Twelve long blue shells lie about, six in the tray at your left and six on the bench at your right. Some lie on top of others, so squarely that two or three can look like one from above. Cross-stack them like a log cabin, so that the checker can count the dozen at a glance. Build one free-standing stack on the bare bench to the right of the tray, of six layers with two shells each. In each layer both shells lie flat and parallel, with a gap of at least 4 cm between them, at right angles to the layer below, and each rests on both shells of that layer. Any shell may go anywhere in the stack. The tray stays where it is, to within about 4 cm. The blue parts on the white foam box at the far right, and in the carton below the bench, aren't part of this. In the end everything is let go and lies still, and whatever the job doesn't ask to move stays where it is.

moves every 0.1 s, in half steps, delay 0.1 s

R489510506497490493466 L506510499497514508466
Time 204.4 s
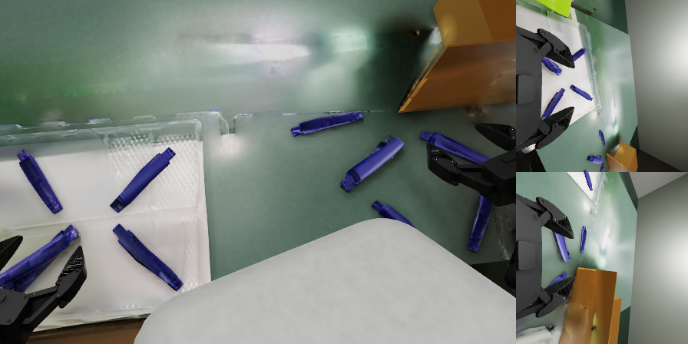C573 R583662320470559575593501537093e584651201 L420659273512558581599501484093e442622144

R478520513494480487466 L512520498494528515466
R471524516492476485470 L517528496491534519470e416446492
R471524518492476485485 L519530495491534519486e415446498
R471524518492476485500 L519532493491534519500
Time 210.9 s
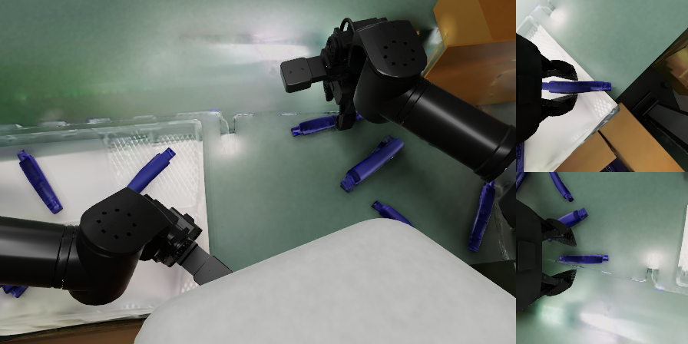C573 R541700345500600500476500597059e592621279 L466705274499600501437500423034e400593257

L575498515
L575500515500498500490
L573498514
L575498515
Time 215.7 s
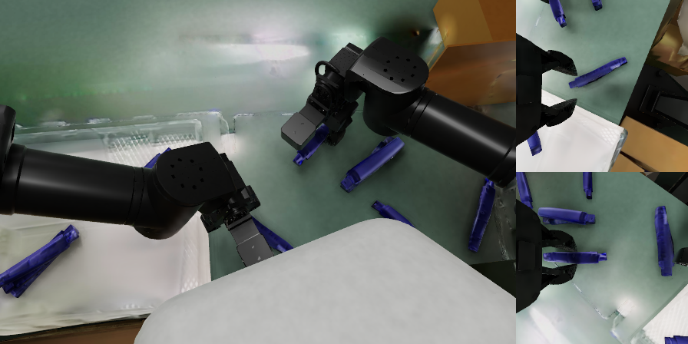C573 R534707333500600499424501564032e596620278 L487705289500600501411500455058e417592271

R486494474500460500490 L448496525500528500500
R484494473500458500490 L446496527502528502500
R485494476502460500490e500498502 L450496525502528502500
R485494476502460500490e498500502 L450496525500528500500
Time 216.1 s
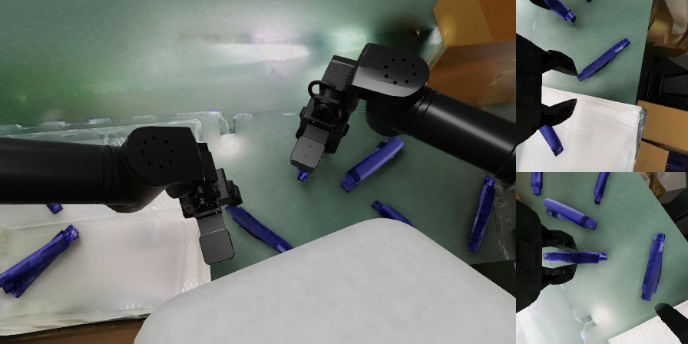C573 R531706327500600499408501539032e597618279 L478704293500600501403500475058e413586269

R484496471500460500490 L448496525500528500500
R484496473500460500490 L446496525502528502500
R481494475502460500490 L450496523502528502500
R483494475502460500490 L450496523500528502500
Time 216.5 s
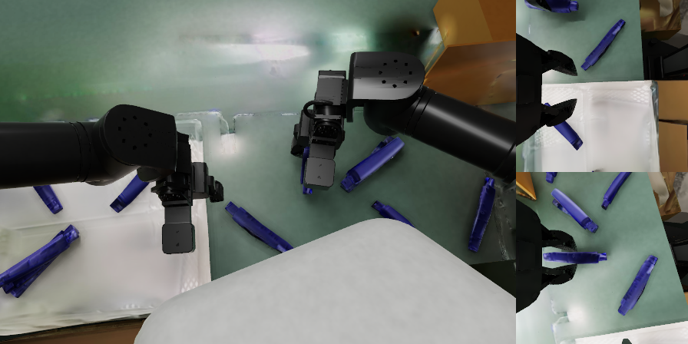C573 R529706321500600499401501511032e597618279 L468703297501600502400501497058e411581268

R482496473502458500490 L450494525500530502500
R481496475502458500490 L450494525500530502500
R482494473500460500490 L450494523500528500500
R482494473500460500490 L450496523500528500500
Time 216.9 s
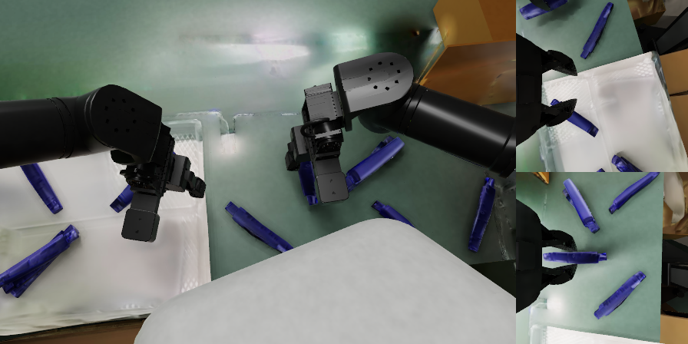C573 R526706314500600499402500481032e595616281 L459702301501600501402501519058e412578269

R481494475502460500490 L450496521500528502500
R483496475502460500490 L452496521502530502500
R482496473500458500490 L454494522502530500500
R481496475500460500490 L455494520500528500500
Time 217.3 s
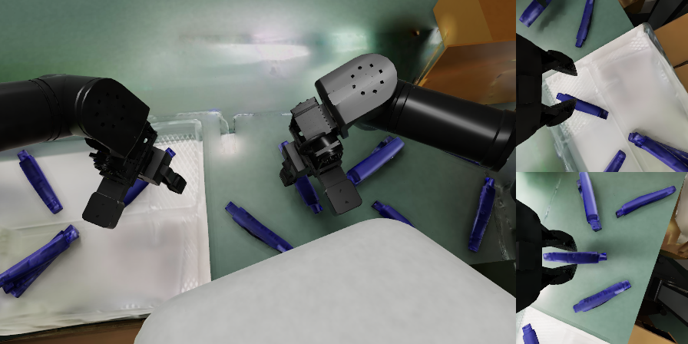C573 R523706308500600499411500454032e591615283 L450702306501600502408500540058e412575269

R488496488502476500490 L468496514500516502500
R491496491502480500490e488504500 L474498510500514502500
R490498484500476500490 L477500509500516500500
R484498482500478502490 L472500510500516502500
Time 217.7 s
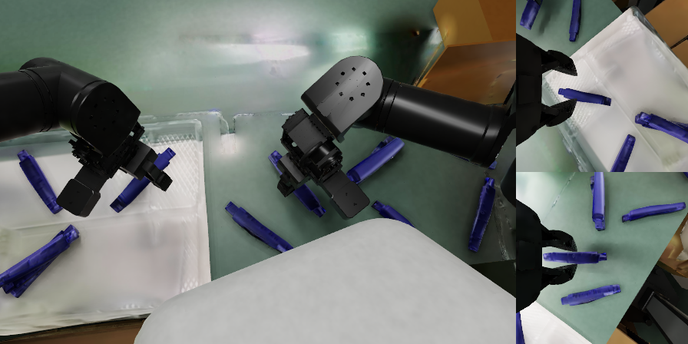C573 R521705305501600500422501437032e588614285 L444701309501600502415500553058e412574269

R491500491500486500490 L479500505498510502500
R493502493500486500490 L483502506500510500500
R494504497502484500490 L485504506500510500500
R496502497502486500490 L488506502500508500500
